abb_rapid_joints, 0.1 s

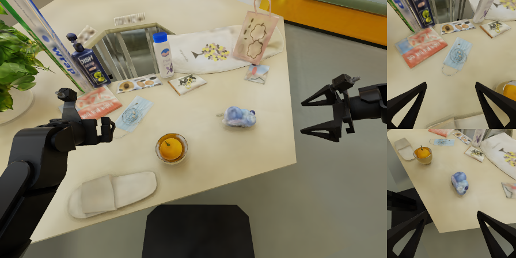R joints -30 70 44 -95 -58 50 27, 475 -296 182, 25 67 -70, 94 -34 0, 99. L joints -9 -36 -5 124 28 25 -67, 461 317 149, 66 2 -75, 4 -100 1, 96. Torso joints 52. Base. Camera 219 23 549, 50 0 -86, 0 -100 0
T_ROB_R: MoveAbsJ [-29.6,70.4,44.1,-94.6,-57.7,50.3,26.8], vmax, fine, tool0;
T_ROB_R: g_MoveTo 98.8;
T_ROB_L: MoveAbsJ [-8.9,-35.6,-4.8,124.5,28.3,25.0,-66.7], vmax, fine, tool0;
T_ROB_L: g_MoveTo 96.5;
Set_torso [51.9];
Set_base [0.0,0.0,0.0];

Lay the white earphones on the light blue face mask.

T_ROB_R: g_MoveTo 100.0;
T_ROB_L: MoveAbsJ [-14.6,-36.8,-1.4,128.5,29.9,24.5,-63.4], vmax, fine, tool0;
T_ROB_L: g_MoveTo 99.4;
Set_base [0.0,0.0,0.1];
